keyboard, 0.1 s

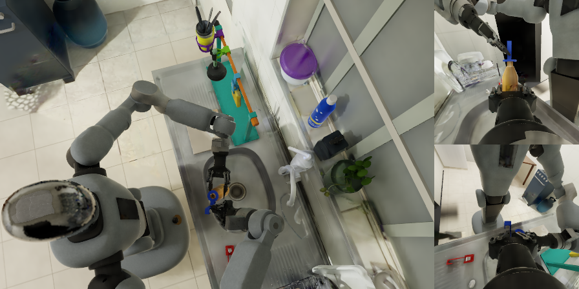R -27 1180 104, -57 77 27, 8 -27 96, 4. L -2 1284 159, -7 30 -95, -97 20 14, 53. Camera 1444, 0 96 29, 100 0 0

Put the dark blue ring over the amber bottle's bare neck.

R> d1 f2 x4 L> x41
